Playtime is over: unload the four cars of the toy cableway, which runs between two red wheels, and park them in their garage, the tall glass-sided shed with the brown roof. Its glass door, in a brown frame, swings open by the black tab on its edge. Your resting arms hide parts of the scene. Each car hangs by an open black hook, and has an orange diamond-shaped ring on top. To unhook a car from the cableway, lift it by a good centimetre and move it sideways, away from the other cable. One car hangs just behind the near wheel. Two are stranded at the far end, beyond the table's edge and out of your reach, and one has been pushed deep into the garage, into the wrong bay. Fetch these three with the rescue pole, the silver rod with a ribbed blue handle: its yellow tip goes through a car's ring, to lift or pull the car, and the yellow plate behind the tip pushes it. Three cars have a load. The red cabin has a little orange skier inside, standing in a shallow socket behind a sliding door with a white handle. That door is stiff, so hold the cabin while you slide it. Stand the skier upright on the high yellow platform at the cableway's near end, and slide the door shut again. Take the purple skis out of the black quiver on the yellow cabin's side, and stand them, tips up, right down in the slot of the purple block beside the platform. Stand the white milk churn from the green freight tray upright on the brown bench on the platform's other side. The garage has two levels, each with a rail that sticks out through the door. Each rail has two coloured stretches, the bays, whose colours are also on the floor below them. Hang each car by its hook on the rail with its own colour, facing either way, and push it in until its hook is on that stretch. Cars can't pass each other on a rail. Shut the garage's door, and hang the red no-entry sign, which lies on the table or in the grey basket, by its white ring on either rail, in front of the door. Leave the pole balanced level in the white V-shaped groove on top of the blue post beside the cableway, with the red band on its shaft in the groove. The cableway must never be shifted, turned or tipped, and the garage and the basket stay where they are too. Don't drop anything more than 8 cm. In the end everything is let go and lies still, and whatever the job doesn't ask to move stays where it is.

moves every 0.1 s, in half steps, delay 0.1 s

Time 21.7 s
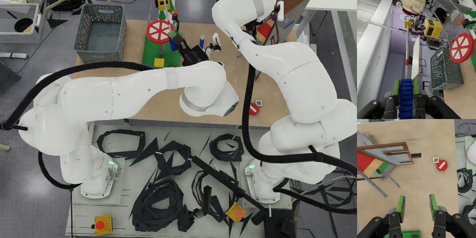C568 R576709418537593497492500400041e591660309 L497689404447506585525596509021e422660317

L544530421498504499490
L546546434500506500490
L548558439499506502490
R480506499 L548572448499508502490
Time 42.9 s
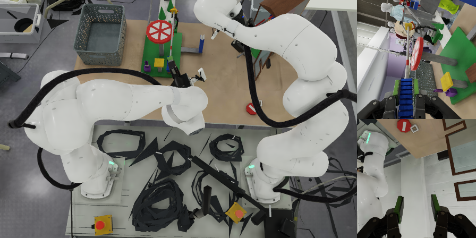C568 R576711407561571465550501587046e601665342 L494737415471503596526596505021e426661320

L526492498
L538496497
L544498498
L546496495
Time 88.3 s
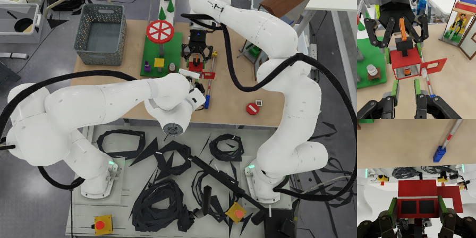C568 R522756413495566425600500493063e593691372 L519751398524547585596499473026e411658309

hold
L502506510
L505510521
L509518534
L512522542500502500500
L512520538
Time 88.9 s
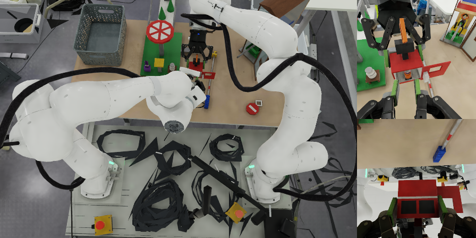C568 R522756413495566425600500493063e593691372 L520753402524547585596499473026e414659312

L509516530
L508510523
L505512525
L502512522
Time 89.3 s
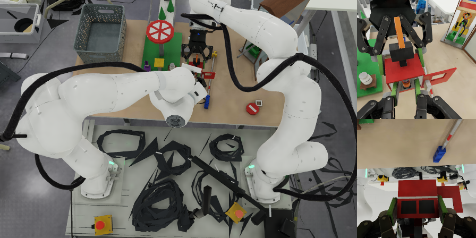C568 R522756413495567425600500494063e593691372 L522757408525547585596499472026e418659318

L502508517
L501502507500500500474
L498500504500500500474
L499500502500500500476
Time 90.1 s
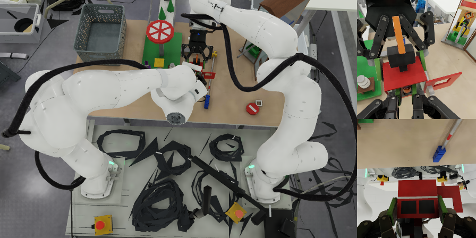C568 R522756413495566425600500494063e593691372 L522758411525547585596499472014e419660320

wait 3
L500490500
L500482500
L500484500
L500496500
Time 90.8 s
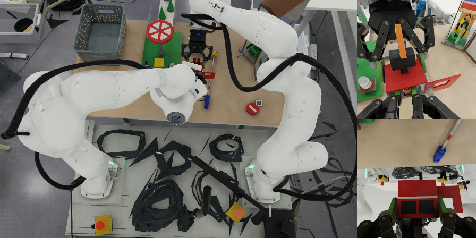C568 R522756413495566425600500494063e593691372 L522756411525546585596499472014e419659319

L500504500
L499502497
L498500490
L496500482
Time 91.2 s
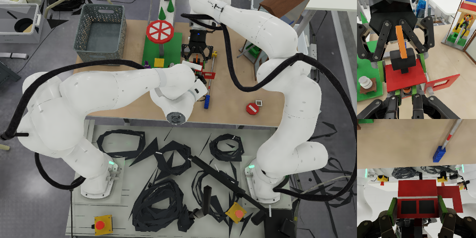C568 R522756413495566425600500494063e593691372 L522756410525547585596499472014e418659318

L492500468
L488500459
L485500456
L485498456
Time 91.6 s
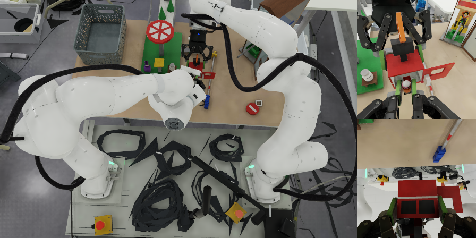C568 R522756413495566425600500494063e593691372 L520756403525547585596500472014e416659315

L489498469
L493500478
L498500492
hold
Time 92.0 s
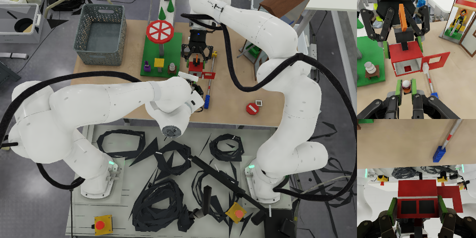C568 R522756413495566425600500494063e593691372 L518756398525547585596499472014e413658311

hold
hold
L480504508499498502490
L459508512499496502490
L421516533497488501490
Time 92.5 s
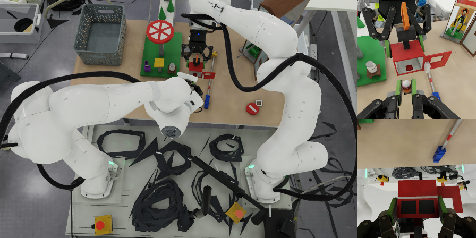C568 R522756413495566425600500494063e593691372 L516756398524547585596500473014e412658310

L402518548497482501490
L400516574498476504490
L411512586501476503490
L418504595502480501490
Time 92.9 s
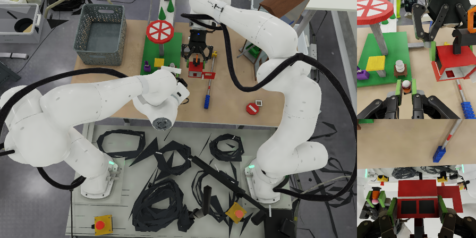C568 R522756413495567425600500494063e593691372 L496759410510548587599501488014e408658308

L419506593501488498490
L437510584499494497490
L455518576501498498490
L486524552
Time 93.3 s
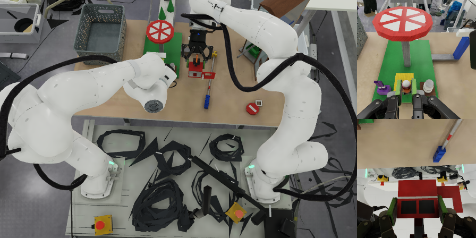C568 R522756413495566425600500494063e593691372 L480761428501548588600501498014e409658313

L500522534
L506510514
L501502507
hold
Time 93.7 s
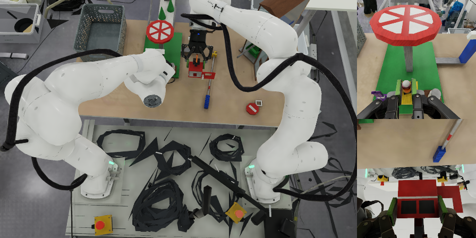C568 R522756413495566425600500494063e593691372 L479764434502547588600501498014e412659319

hold
hold
L502502501
L500506500
L499512502
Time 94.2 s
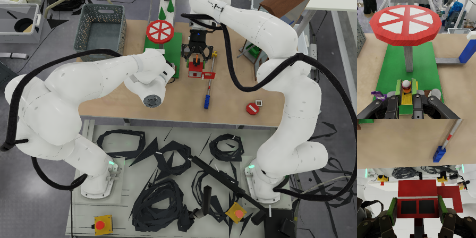C568 R522756413495566425600500494063e593691372 L479764434502547588600501497014e413659319

L499516502
L499512502
L501508503
L502502501498500499518
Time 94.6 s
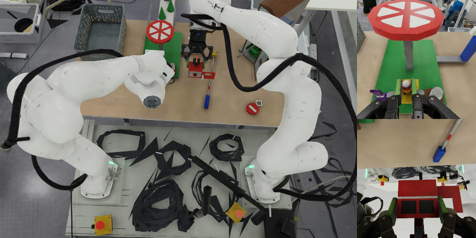C568 R522756413495566425600500494063e593691372 L479767434502547588600501497014e413659321

L502502501498500499518
L502500501500500500518
L499500502500498500510
hold
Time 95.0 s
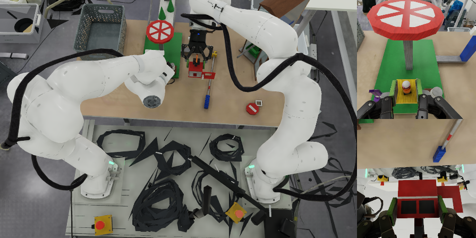C568 R522756413495566425600500494063e593691372 L479767434502548588600500497032e413659321

hold
hold
hold
hold
hold
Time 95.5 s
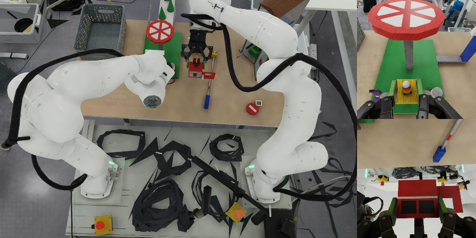C568 R522756413495566425600500494063e593691372 L479767434502548588600500498032e413659321

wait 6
L499494493
L500490487
L499474468
L497462455
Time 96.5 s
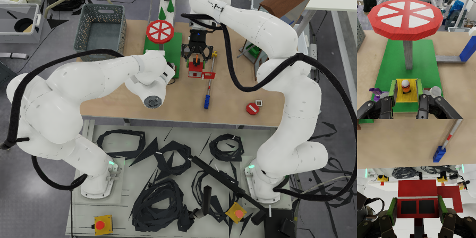C568 R522756413495566425600500494063e593691372 L479766432502548588600500498032e412659319

L506452438500502500488
L515450429498502499488
L541464413498502499490
L561476406498500499500
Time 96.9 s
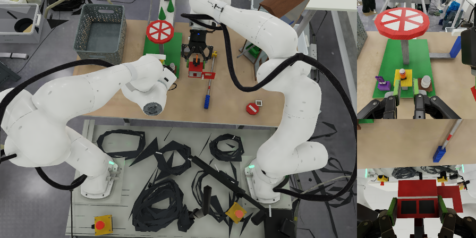C568 R522756413495566425600500494063e593691372 L483756420503548588600500496020e406658307

L584490406497500501500
L592490415
L605488438
L612490451501500503500
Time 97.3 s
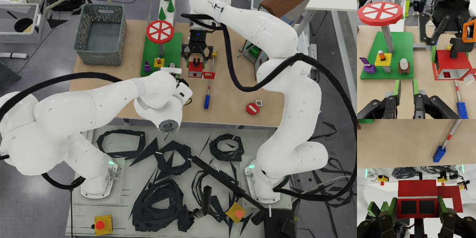C568 R522756413495566425600500494063e593691372 L500753401504549587600499496020e407659304

L621492469504502502500
L624490480504504500500
L595492492
L567494497504502497500
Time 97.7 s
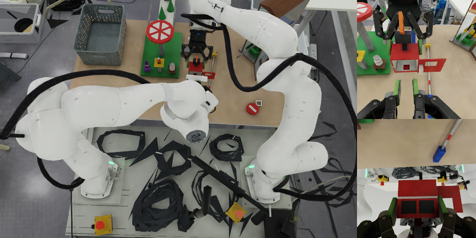C568 R522756413495566425600500494063e593691372 L524752394505548587600501493020e420659314

L526494502
L509494500
L496498503
hold
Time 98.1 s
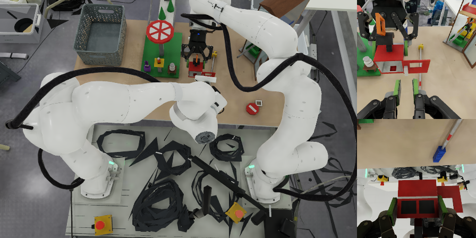C568 R522756413495566425600500494063e593691372 L530751393506547588600500493020e425661318

hold
hold
hold
hold
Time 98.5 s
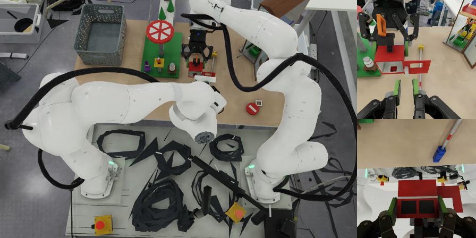C568 R522756413495566425600500494063e593691372 L530751394506547588600500493020e424660318

hold
L500504509
L500510518
L502520535501502498500
L504528543
L502524539
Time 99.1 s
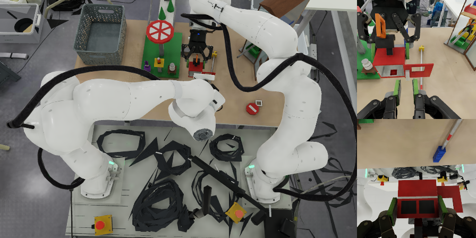C568 R522756413495566425600500494063e593691372 L530754398507546588600499492020e425661320

L498516529
L484504514
L468504508
L457502504
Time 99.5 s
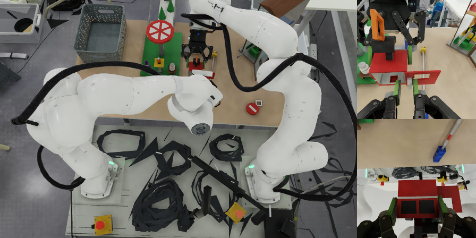C568 R522756413495566425600500494063e593691372 L528757404508546588600499492020e426661322

L455500503
L457500504
L457500504
L462500503
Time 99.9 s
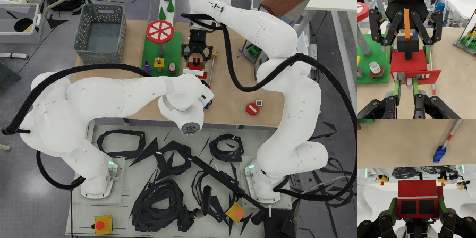C568 R522756413495566425600500493063e593691372 L519757404508546588600499492020e421660318

L470500502
L483500502
L489500503
L492500502
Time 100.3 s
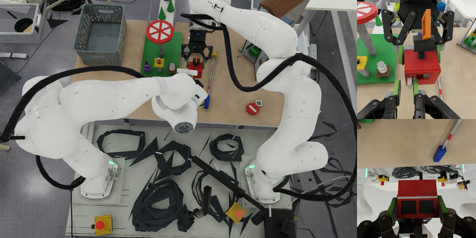C568 R521756413495566425600500493063e593691372 L514757405508546588600499491020e418659315

L493500501
L495500502
L495500502
R504500500 L496498498
L498496495
L500490482
L500484470
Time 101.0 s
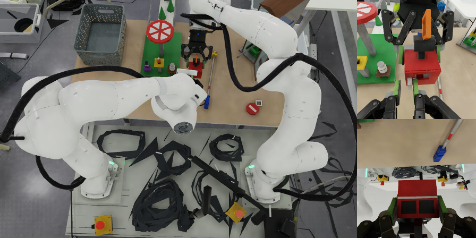C568 R521755413495566425600500494063e593691372 L514756404508546588600499491020e417659314

L497480458
L495480454
R492498498 L500484466
R492500498 L502486479
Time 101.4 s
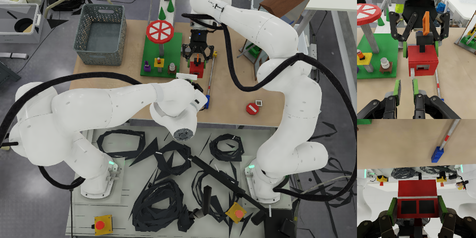C568 R523756413496566425600500494063e594691372 L513753397508546588600499492020e414659309

R496500500 L503496490
L503500495
L503500495
L502500496
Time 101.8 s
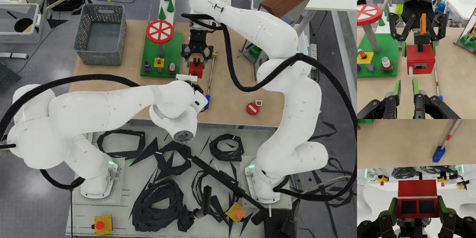C568 R522756413495566425600500494063e593691372 L513752395508546588600499492020e412659308

L504500497
L504498497
L504498497
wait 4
R514488494500496500490 L516518495502502501516
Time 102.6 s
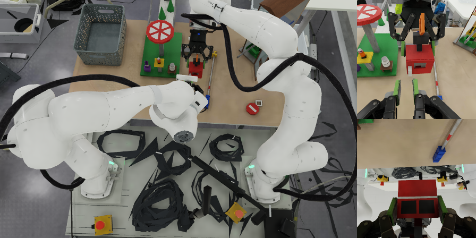C568 R522756413495566425600500494063e594691372 L514751395508546588600499492020e413659308

R529474488500492500490 L531534489504502500516
R562448476501484498490 L560570480505506498514
R583434472503480499490 L579590474507508499505
R595426467500478500490 L589600473507510499500
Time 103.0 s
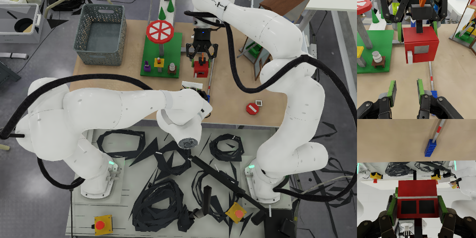C568 R530748410501566425600500501063e596687369 L521761391510544589599500489037e422660315

R592428467500478500490 L588596474507508499500
R592430467500476500490 L567570481505506498500
R590430466501476498490 L547548489503504499500
R593426466501478498490 L522516498
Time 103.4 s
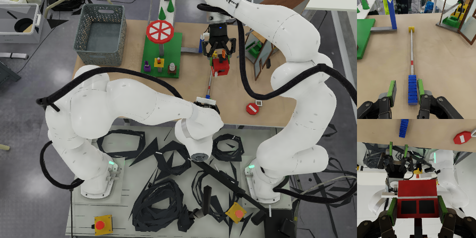C568 R548733403513567426599500517063e601676359 L536779386514541590599501484037e441668330

R592428467500478500490 L508502502
R592430467500476500490 L500498504
R592428467500476500490
R592428467501476498490
